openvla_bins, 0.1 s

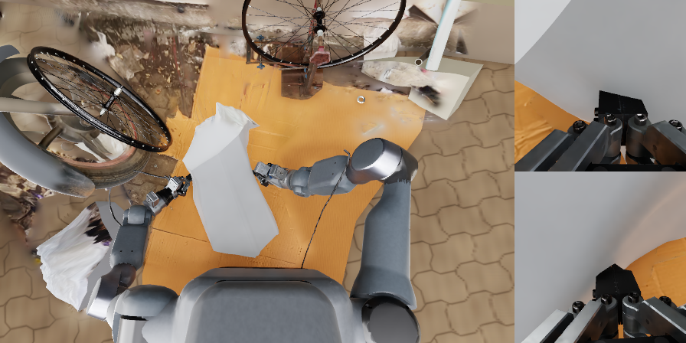R -22 1 1246, -62 -12 78, 38 -91 16, 0. L -258 5 1271, 65 -57 50, 72 67 -17, 0. Camera 1319, -2 -22 -97

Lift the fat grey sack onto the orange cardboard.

128 128 128 128 127 128 0 128 128 128 128 128 128 0
